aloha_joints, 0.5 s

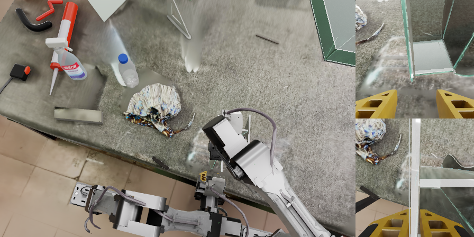R joints 52 97 109 -83 12 40, 248 -49 263, 37 13 -92, 19 -98 -6, 6. L joints -87 123 79 -48 -66 -91, 174 -57 62, 91 7 -41, 6 -100 -3, 37. Camera 52 34 1051, 29 7 -96, 24 -97 0
[-1.512, 2.155, 1.376, -0.839, -1.143, -1.584, 0.39, 0.901, 1.693, 1.906, -1.445, 0.214, 0.696, 0.06]

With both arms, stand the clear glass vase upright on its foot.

[-1.550, 1.759, 1.065, -0.622, -0.992, -1.085, 0.40, 0.829, 1.753, 1.910, -1.341, 0.160, 0.656, 0.40]
